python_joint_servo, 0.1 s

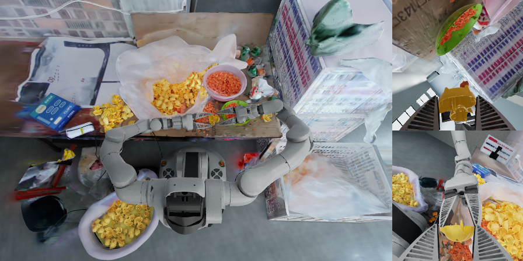R joints 19 -61 -145 -70 64 57 58, 495 -161 199, 3 88 -47, 89 19 41, 57. L joints 17 39 112 -69 154 56 3, 506 -117 170, 14 -99 -5, 76 7 65, 60. Camera -143 -42 1268, 46 1 -89, 2 -100 0
right.servo_j([0.330, -1.066, -2.525, -1.230, 1.117, 0.999, 1.018])
right.gripper.move(0.057)
left.servo_j([0.305, 0.687, 1.948, -1.208, 2.688, 0.977, 0.047])
left.gripper.move(0.060)

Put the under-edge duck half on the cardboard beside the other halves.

right.servo_j([0.345, -1.071, -2.532, -1.252, 1.101, 0.986, 0.997])
right.gripper.move(0.058)
left.gripper.move(0.046)
